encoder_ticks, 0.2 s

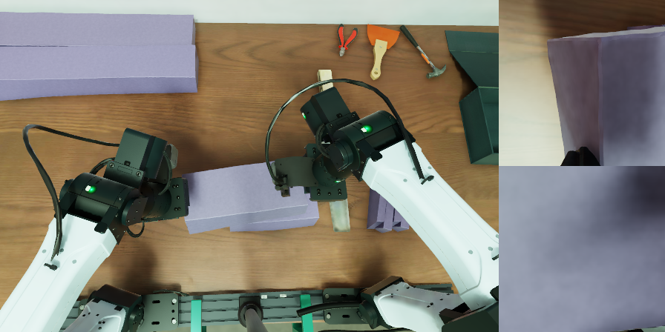R joints 26 86 70 -69 -6 -66, 240 -118 151, 0 9 -100, 100 2 1, 23. L joints -21 65 51 -58 12 -25, 208 138 149, 18 -28 -94, 4 -96 29, 0. Camera 64 30 785, 32 -4 -95, -3 -100 4
2348,3029,2840,1262,1975,1300,23,1806,2790,2627,1384,2189,1763,0

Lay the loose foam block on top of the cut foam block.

2283,2992,2804,1249,1919,1197,22,1733,2827,2651,1425,2182,1655,0
